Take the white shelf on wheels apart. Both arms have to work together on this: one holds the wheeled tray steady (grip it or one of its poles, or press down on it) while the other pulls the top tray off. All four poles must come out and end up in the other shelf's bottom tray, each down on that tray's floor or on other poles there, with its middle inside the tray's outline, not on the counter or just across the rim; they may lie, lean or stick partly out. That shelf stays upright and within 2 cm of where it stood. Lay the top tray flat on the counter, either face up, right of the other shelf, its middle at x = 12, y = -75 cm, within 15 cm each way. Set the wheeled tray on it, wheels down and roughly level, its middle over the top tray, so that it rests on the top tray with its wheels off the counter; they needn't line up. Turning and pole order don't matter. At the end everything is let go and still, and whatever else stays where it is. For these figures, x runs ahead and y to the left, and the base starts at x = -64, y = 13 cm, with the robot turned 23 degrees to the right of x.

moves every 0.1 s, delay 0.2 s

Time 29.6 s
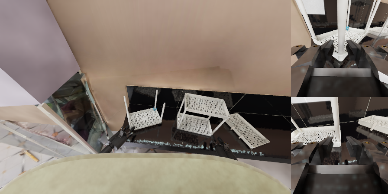C545 R631689333518537591597507479034e614624191 L472687354554524581583499445031e403638222 E500545

R433497506508482500500e514504514
R433495505508483500500
R434493504508484502500
R434491503507484502500
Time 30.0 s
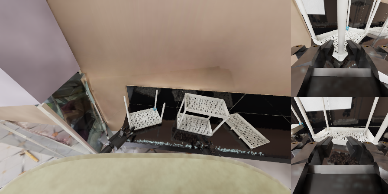C545 R602689335492525596600506507035e619624195 L472687354554524581583500445031e403638222 E500545

R433488502507485501500
R435485501507487501500
R434484501506487502500
R435480502506488502500
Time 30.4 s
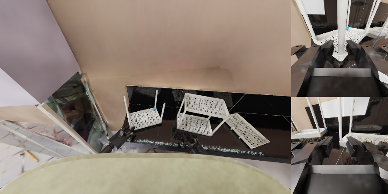C545 R577685336471515595596507528035e620627202 L472687354554524581583500445031e403638222 E500545

R437479501506489502500
R436477500505489502500
R437476500505490501500
R439476501505491501500
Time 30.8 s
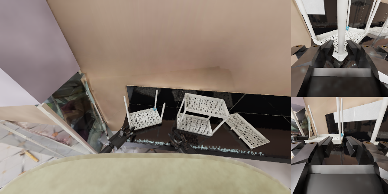C545 R545677336453506588588506547035e616631210 L472687354554524581583499445031e403638222 E500545

R437474502505492502500
R437474504505492502500
R437474506505492502500
R437476508505492501500
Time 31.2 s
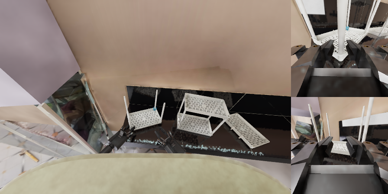C545 R518665337441498581581504559035e609635218 L472687354554524581583499445031e403638222 E500545

R438478510504491501500
R444479508504492501500e480504537
R451481506504493501500
R466486505502495501500
